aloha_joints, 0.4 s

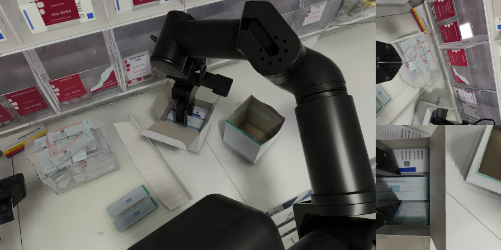R joints 57 -159 -42 -66 78 -68 -26, 523 -260 92, 0 0 -100, -60 80 0, 41. L joints 40 92 83 -139 147 53 44, 380 175 336, 68 -41 -61, -51 -86 0, 0. Camera 41 37 796, 51 -33 -79, -52 -85 1
[0.697, 1.613, 1.445, -2.419, 2.569, 0.926, 0.763, 0.00, 0.998, -2.782, -0.731, -1.154, 1.363, -1.194, -0.458, 0.40]

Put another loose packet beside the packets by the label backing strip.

[0.697, 1.613, 1.445, -2.419, 2.569, 0.926, 0.763, 0.00, 1.004, -2.781, -0.732, -1.156, 1.357, -1.189, -0.448, 0.41]
